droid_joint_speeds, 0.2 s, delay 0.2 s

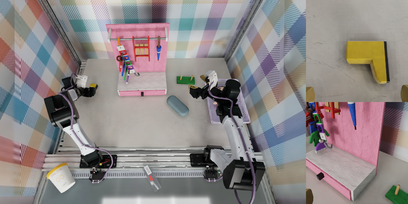R joints -5 56 44 -2 -45 -10, 324 -218 301, 76 63 -18, 64 -77 0, 81. L joints 24 114 66 -1 23 28, 469 442 48, 71 -12 -70, -20 -98 -4, 74. Camera -161 1 954, 50 0 -87, -1 -100 -1

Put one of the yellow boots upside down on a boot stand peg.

[0.00, 0.00, 0.00, 0.00, 0.00, 0.00, 0.12, 0.00, 0.00, -0.01, 0.01, -0.01, 0.01, 0.20]
